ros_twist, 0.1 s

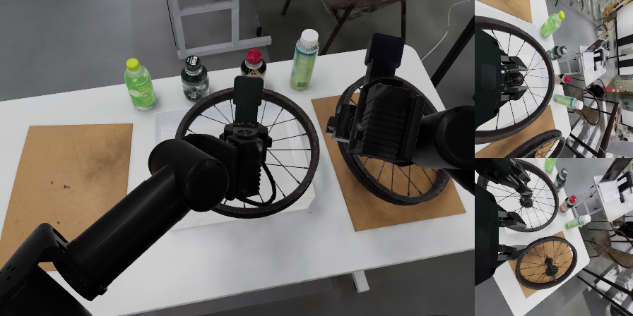R 503 -198 258, 44 -11 -89, -33 -94 -5, 40. L 579 -24 178, 71 -14 -69, -20 -98 -1, 36. Camera 142 49 892, 46 -6 -88, -12 -99 0

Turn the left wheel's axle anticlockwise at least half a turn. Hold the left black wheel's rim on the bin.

right_twist: {linear: {x: -0.008, y: 0.090, z: -0.005}, angular: {x: -0.08, y: 0.20, z: 0.06}}
right_gripper: {position: 0.040}
left_twist: {linear: {x: -0.067, y: 0.040, z: 0.113}, angular: {x: -0.03, y: -0.04, z: -0.07}}
left_gripper: {position: 0.050}
